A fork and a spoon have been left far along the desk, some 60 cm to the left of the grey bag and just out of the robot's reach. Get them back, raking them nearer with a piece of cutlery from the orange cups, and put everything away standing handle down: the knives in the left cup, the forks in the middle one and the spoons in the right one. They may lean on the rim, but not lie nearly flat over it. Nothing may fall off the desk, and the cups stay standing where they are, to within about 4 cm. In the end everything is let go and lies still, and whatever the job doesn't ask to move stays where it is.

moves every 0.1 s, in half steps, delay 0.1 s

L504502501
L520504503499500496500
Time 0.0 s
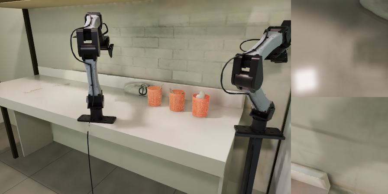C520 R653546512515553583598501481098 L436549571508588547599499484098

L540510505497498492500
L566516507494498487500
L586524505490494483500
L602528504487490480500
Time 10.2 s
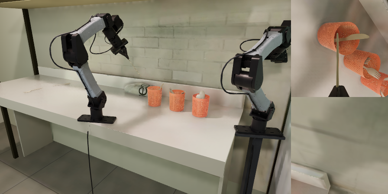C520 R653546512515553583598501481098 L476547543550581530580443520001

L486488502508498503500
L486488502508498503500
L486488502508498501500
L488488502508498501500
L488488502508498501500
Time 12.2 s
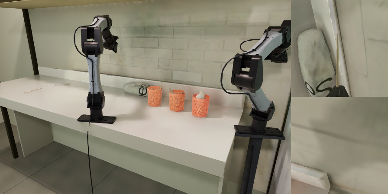C520 R653546512515553583598501481098 L447545604522576561547437562001

L286496653527428492500
L320490621525442493500
L267520616523432495500
L235532598525426495500
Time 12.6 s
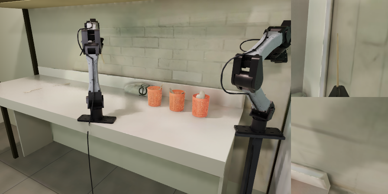C520 R653546512515553583598501481098 L417549625502571570522431569001

L294510577527444497500
L241530552527434497500
L216540525526430499500
L285516524528446502500
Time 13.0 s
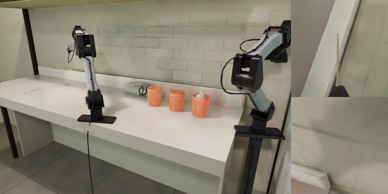C520 R653546512515553583598501481098 L380558636481566573498426567001

L251540491526440501500
L241550461526436501500
L215554442529432506500
L289542448522448505500
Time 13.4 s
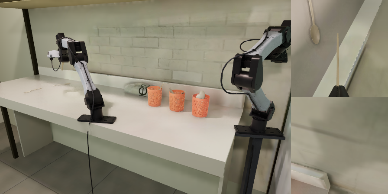C520 R653546512515553583598501481098 L341567634460559570478420555001

L306544428520452505500
L330530425521456507500
L340518430525460511500
L358524427521462509500
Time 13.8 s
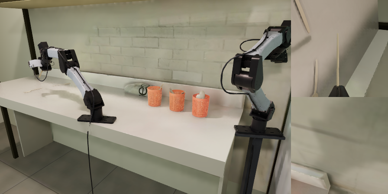C520 R653546512515553583598501481098 L307579621442554561465416541001

L393520437515470508500
L438502465511480508500
L469484492509490509500
L487484506507496507500
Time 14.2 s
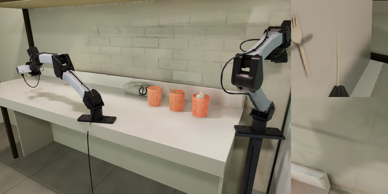C520 R653546512515553583598501481098 L294583611434552555460414533001

L491488507505496505500
L489490505505496505500
L491498505503496504500
L492502503
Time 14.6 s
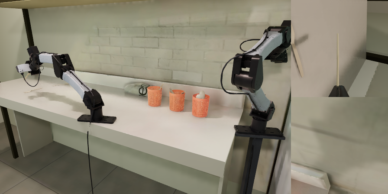C520 R653546512515553583598501481098 L294581611434550556462413532001

L492504503
L492504503
L492504503
L492504503
L492504503
L492506503
L494506501
